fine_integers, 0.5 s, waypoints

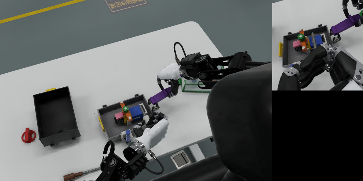R 454 -156 108, -21 47 -86, 97 21 -12, 30, tips -68 112 187, -76 167 204, -73 119 151, -92 124 140, -112 129 130. L 356 -33 140, 73 -5 -68, -21 -97 -15, 19, tips 49 117 185, 52 173 195, 53 126 143, 74 131 135, 94 134 126. Camera -26 173 968, 51 -22 -83, -39 -92 0
45361,-15579,10801,-16873,-20298,-3274,3038,-6781,11219,18672,-7552,16691,20437,-7271,11912,15120,-9218,12367,14009,-11180,12857,13005,35565,-3266,13981,-28062,3872,-12249,1927,4892,11654,18461,5241,17303,19509,5307,12623,14336,7401,13087,13491,9445,13436,12632

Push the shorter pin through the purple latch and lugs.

45296,-15732,10498,-17058,-20213,-3417,0,-6783,11195,18681,-7552,16690,20437,-7271,11912,15119,-9218,12367,14009,-11179,12857,13003,35565,-3266,13981,-28050,3898,-12249,0,4892,11652,18463,5240,17218,19500,5306,12623,14336,7400,13086,13490,9445,13436,12632
